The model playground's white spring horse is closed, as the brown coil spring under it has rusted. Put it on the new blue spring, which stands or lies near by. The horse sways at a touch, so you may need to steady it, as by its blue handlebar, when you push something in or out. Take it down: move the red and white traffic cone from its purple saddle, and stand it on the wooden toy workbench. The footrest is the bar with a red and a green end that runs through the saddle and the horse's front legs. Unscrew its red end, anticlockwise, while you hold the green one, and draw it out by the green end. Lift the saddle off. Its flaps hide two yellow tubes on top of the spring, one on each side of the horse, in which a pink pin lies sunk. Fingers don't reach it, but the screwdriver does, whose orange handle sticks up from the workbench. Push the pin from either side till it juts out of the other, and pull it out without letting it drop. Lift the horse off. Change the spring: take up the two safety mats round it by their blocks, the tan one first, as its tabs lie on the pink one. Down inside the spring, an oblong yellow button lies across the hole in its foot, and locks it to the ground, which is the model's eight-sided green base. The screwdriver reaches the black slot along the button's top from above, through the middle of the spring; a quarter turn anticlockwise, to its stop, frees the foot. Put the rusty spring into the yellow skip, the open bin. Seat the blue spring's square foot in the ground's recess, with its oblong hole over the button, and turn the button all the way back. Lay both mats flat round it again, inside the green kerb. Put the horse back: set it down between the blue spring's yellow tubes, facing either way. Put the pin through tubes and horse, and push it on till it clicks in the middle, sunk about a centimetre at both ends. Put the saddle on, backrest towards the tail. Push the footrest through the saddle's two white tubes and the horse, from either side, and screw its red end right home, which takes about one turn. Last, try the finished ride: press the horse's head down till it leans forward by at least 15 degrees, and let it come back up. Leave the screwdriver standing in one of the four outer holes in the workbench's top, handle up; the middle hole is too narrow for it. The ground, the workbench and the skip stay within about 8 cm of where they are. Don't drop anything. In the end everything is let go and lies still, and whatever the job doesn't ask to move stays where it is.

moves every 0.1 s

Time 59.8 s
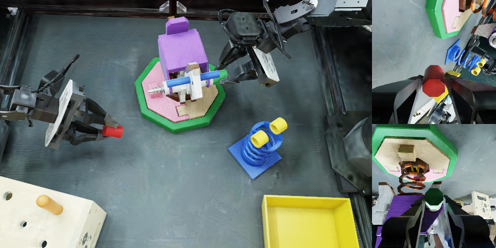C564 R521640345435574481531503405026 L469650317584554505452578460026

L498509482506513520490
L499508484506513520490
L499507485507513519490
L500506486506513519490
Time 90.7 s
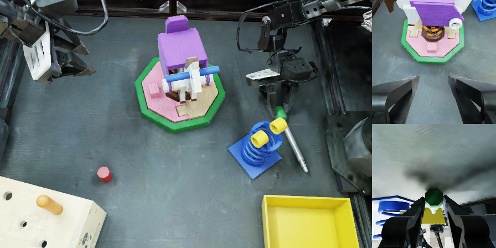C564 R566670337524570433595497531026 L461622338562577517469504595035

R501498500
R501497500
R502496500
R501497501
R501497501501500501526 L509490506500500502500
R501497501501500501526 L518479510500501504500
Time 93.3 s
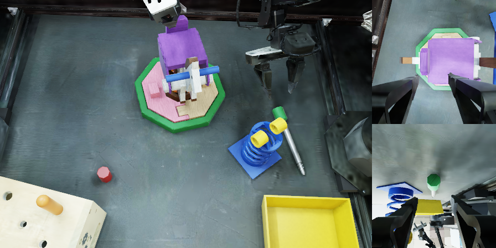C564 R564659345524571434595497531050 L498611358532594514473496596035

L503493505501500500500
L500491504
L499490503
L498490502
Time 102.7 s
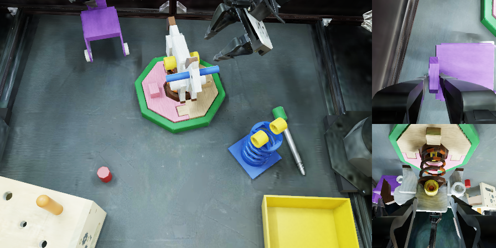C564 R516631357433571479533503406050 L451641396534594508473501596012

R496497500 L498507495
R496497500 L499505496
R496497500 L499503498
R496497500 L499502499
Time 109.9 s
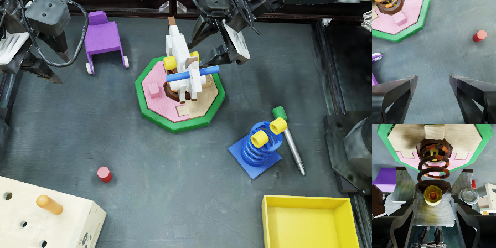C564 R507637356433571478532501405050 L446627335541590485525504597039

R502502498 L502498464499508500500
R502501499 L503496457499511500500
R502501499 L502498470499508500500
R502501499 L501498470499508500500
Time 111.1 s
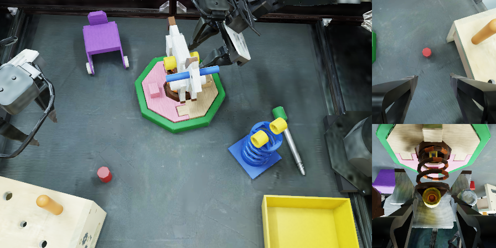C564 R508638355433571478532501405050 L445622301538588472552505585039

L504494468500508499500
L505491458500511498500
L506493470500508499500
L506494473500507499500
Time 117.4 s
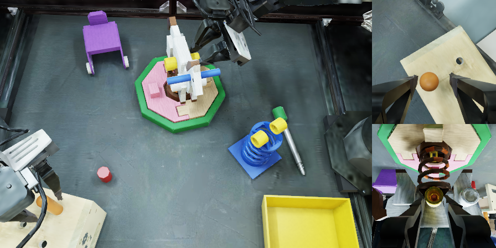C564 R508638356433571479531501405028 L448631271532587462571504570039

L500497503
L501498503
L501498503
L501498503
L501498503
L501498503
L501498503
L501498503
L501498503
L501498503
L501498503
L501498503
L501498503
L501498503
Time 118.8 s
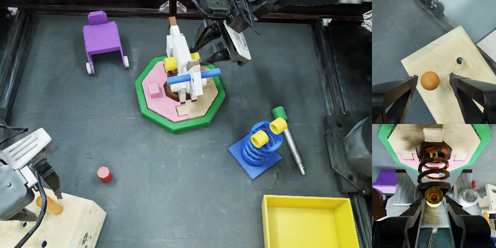C564 R508638356433571479531501405028 L448631271532586462571504570039

hold
hold
hold
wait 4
L500500500500500500461
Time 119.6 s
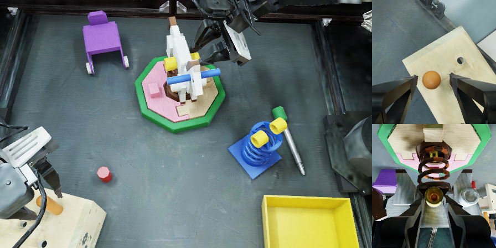C564 R508638356433571479531501405028 L448631272533586462571504570032

L500500500500499500461
L500500500500499499475
L500500500500500500481
L499501499500500500481
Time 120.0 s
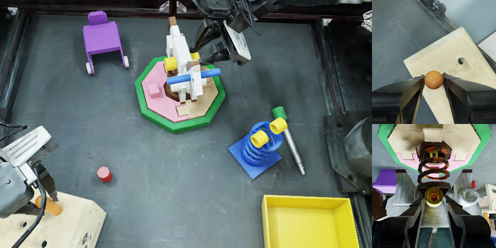C564 R508638356433571479531501405028 L449630272534586462571504571019

L499501499500500500481
L499486499
L499471499
L500462499
L499461499
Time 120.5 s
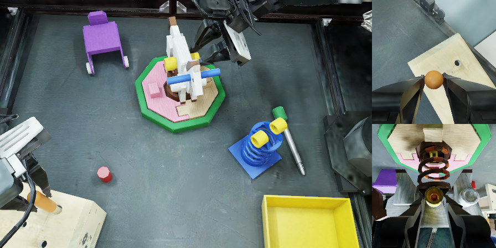C564 R508638356433571479531501405028 L449621272534586462571504570019

L499462500
L499462500
L499466503497495502490
L500469507494490504490
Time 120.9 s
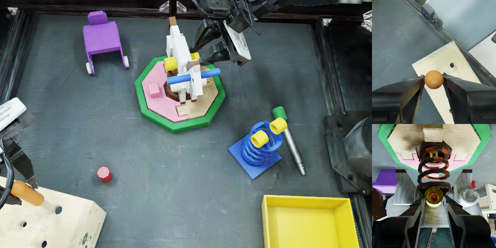C564 R508638356433571479531501405028 L448609272533586461569506572019

L500480511491485506490
L501490512490483508490
L500497511489482509490
L501499511489481509490
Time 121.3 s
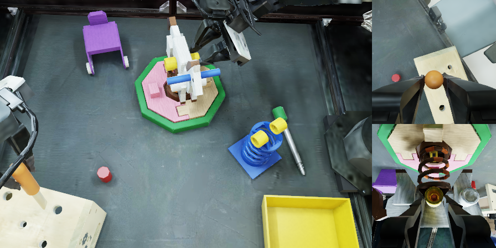C564 R508638355433571479531501405028 L449605276534584458554519582019

L500501511488481509490
L499503512488481509490
L498505512488481510490
L498507512488482511490
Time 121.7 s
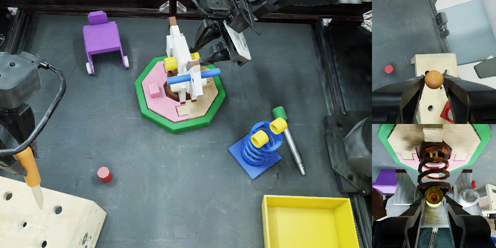C564 R508638355433571479531501405028 L450603281536581454529537588019

L498508511488482511490
L498508511488482511490
L497508510488482511490
L498508511488482510490
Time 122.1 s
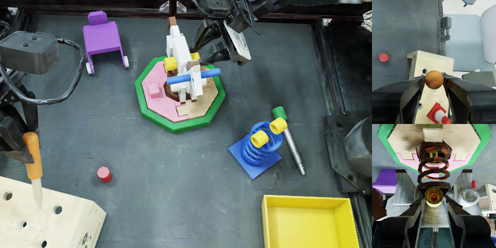C564 R508638355433571479531501405028 L451604285538578451504552585019

L498509511488482510490
L498509511487482511490
L497509510487482511490
L498509510487483511490
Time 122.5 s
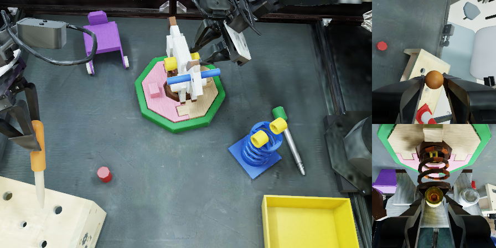C564 R508638355433571479531501405028 L452605290541575448480563575019

L498509509487483511490
L498509509486483511490
L498510510486483510490
L498511510485483510490
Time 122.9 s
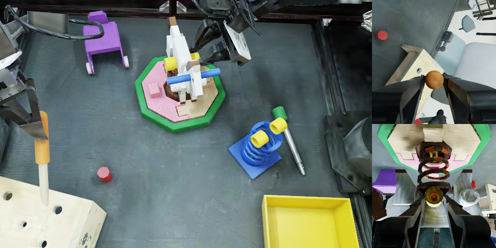C564 R508638355433571479531501405028 L452606294544571446458570558019

L498510510485483511490
L498509509485483511490
L498510508485484511490
L498511509485484510490
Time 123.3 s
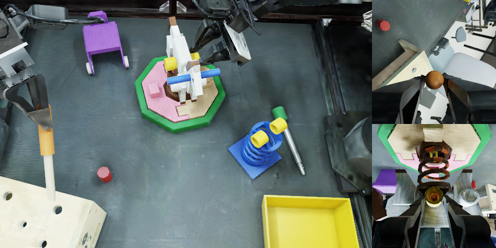C564 R508638355433571479531501405028 L453608299549567444441572536019

L498511508485485510490
L498510506486486509490
L498509504488489508490
L498509504489490508490
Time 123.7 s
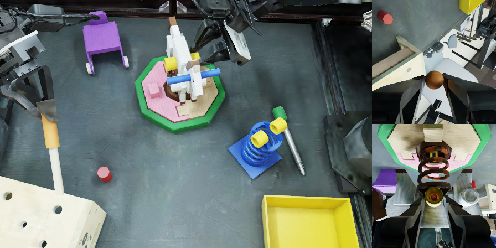C564 R508638355433571479531501405028 L453609302553563443431571515019

L499509505488490508490
L498510505488490508490
L498508502491493505490
L498507499495497504490
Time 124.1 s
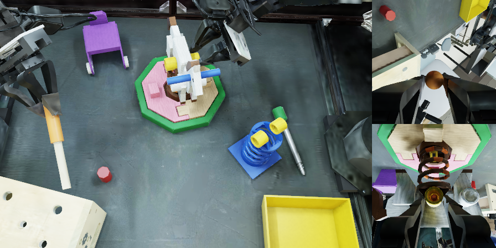C564 R508638355433571479531501405028 L454610305555561443427568502019

L498506497497499503490
L498505496497500502490
L498505496498501502490
L497506497498501502490
L498505497498501502490
L498505497498500502490
L498507501493495505490
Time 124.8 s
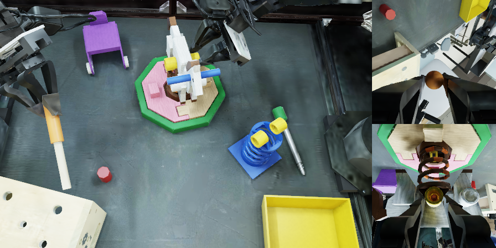C564 R508638355433571479531501405028 L454610305556560443426567499019

L499509505487489508490
L499510508483486509490
L498511508482485510490
L499510508481485509490
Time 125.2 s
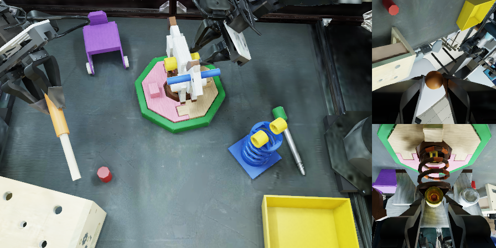C564 R508638355433571479531501405028 L454612308559557443423560480019

L498511507481485509490
L499511507480486509490
L499510507480486509490
L499510507479486509490
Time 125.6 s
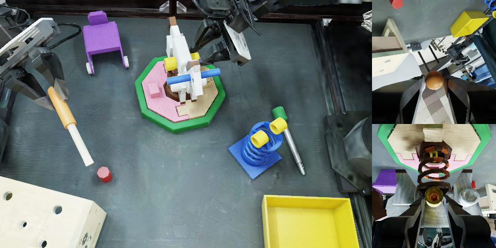C564 R508638355433571479531501405028 L454614312565551443424547455019

L498510507479486509490
L498510507479486509490
L499510507479486508490
L499510507479487508490
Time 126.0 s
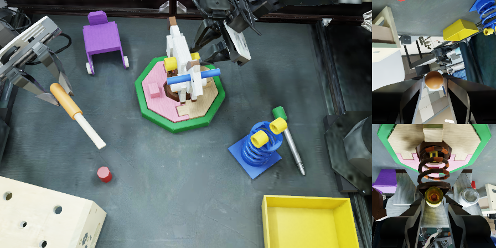C564 R508638355433571479531501405028 L454617317571545445431529434019

L499510506478487508490
L499510506478487508490
L498510506477487507490
L499510506477488507490
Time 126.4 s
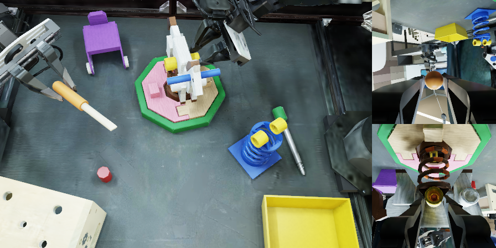C564 R508638355433571479531501405028 L454620321577538448443504418019

L499509506477488507490
L499510506476488507490
L498510506476488507490
L498510506476489507490
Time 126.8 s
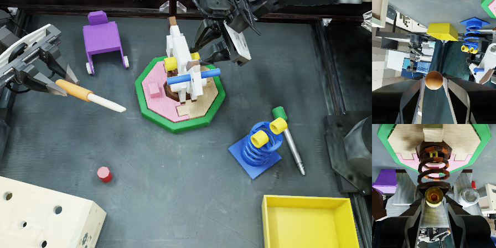C564 R508638355433571479531501405028 L455623325581532452456480413019

L499510506476489506490
L499511506475489506490
L499511506475489506490
L498510506475489506490
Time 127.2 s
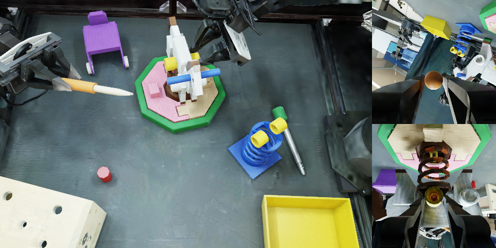C564 R508638355433571479531501405028 L455626329586526456470457415019

L498510505475489506490
L498511505475490506490
L499511506474490505490
L499511505474490505490
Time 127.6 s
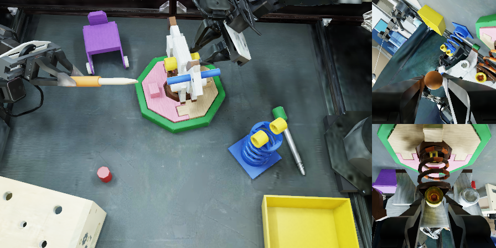C564 R508638355433571479531501405028 L455628332589522460482438424019

L498511505474490505490
L499512505474490505490
L499512506474490505490
L500512506474490504490
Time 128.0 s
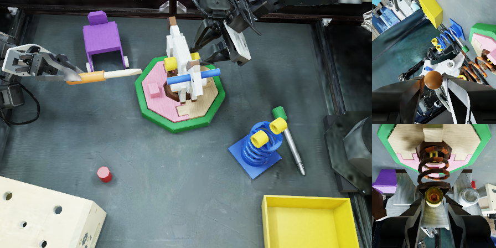C564 R508638355433571479531501405028 L455632336593518467494420441019

L501513506474491504490
L502513506475491504490
L502512504478493504490
L501510501482494503490
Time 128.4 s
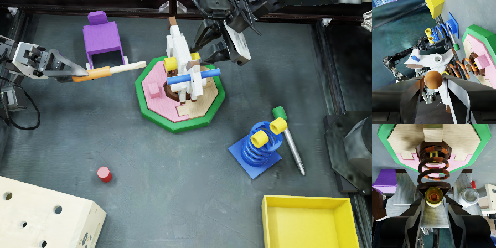C564 R508638355433571479531501405028 L457636341595515474504407463019

L502508498486496502490
L503506497489497501490
L505506494490499501490
L505506494491500501490
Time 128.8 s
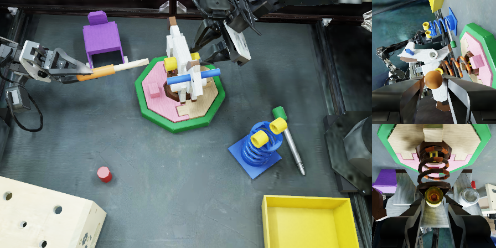C564 R508638355433571479531501405028 L458638343596514477507405471019

L505506494491500501490
L504504495493500501490
L502502494494500501490
L500501493496501500490
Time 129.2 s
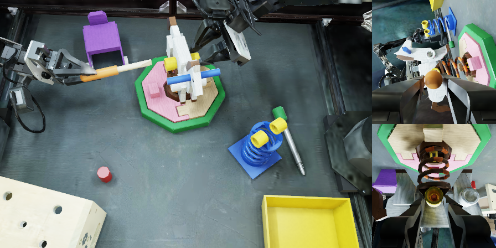C564 R508638355433571479531501405028 L460639343597514478508403475019

L499501493496501500490
L500500492496501500490
L500500492496501500490
L499500492496501500490
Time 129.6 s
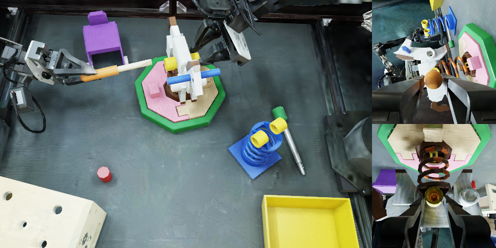C564 R508638355433571479531501405028 L460639343597514479508403476019

L499500491496502500490
L499500491496502500490
L499500492496502500490
L499500492496501500490
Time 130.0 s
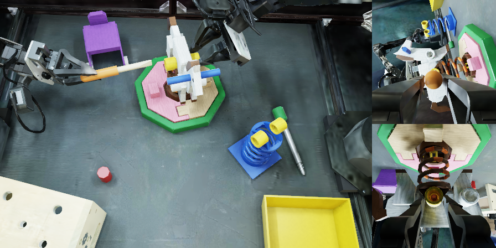C564 R508638355433571479531501405028 L460639343597514478508403476019

L499500492496501500490
L502499491496502501490
L504498489496503502490
L505497489496503501490
L506498490497503501490
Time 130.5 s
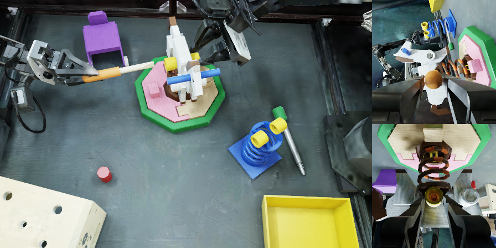C564 R508638355433571479531501405028 L461639342596515477510403477019

L506498491496503502490
L505498491496502501490
L505500492496502501490
L506501493496502501490
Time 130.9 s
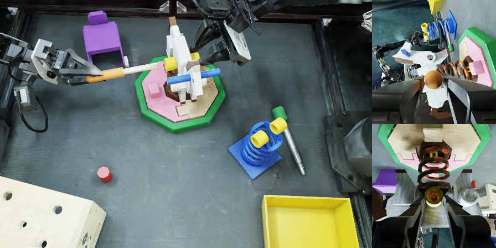C564 R508638355433571479531501405028 L463639342596516475511403477019

L505501493496502501490
L503501493496501501490
L501501493497501500490
L500500495
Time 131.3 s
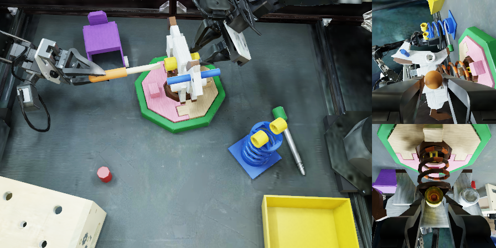C564 R508638355433571479531501405028 L464639342595517475511403477019

L500499498499500500490
L500499500500500500490
hold
L499499497
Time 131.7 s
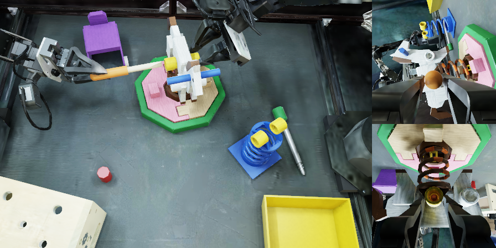C564 R508638355433571479531501405028 L465639343595517476511404476019

L498499496
L498499495
L498499496
L498499496
L498499496
L498499496
L498500496
L498500496
L498500496
L501499498499501499490
L503497499
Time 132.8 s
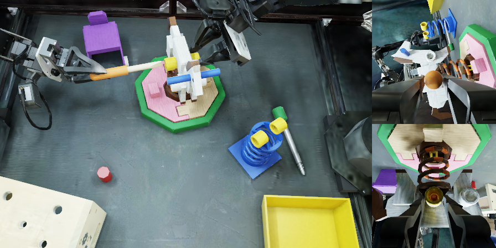C564 R508638355433571479531501405028 L465638343595517475510404475019

L504497499500501499490
L505499498
L505500497498501500490
L506501495
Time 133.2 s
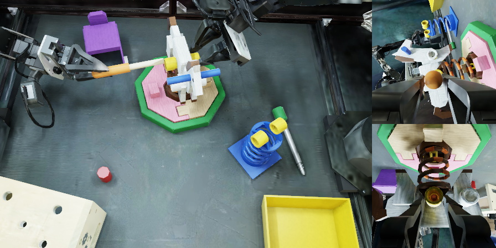C564 R508638355433571479531501405028 L466638344596516475509404474019

L506502495497501500490
L506502496497501501490
L506502497
L508502497
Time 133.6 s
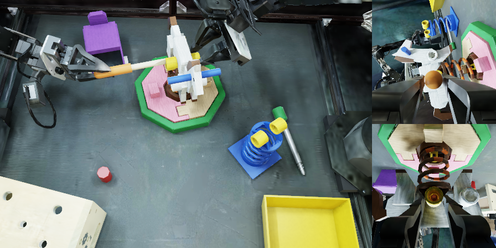C564 R508638356433571479531501405028 L467638344596516475509404475019

L500500500500500500490
R498500498 L500500500
R498500499
R498500498
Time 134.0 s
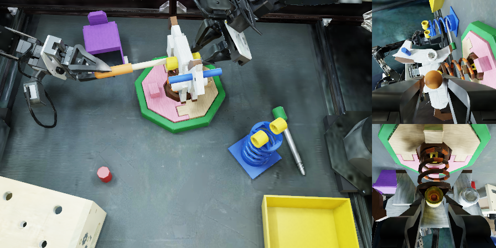C564 R508638356433571479531501405028 L467638344596516475509404475019

R498500498
R498500498 L495501496
R498500498 L490501493498500500490
R498500498 L490500494
L489500494
L489500494
